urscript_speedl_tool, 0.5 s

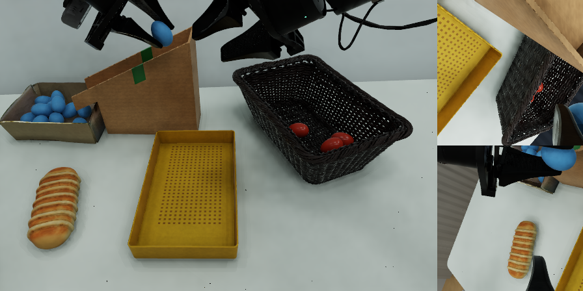R -7 161 373, -80 53 29, 60 71 37, 46. L -94 191 473, 63 74 23, 50 -61 62, 26. Camera 416, -2 66 75, 100 2 0

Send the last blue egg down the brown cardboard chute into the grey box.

speedl(in_tool([0.001, 0.009, -0.053, 0.00, 0.00, 0.00]), a=5) # right
rq_move(138) # right
speedl(in_tool([0.075, 0.030, 0.037, 0.21, 0.27, 0.48]), a=5) # left
rq_move(255) # left
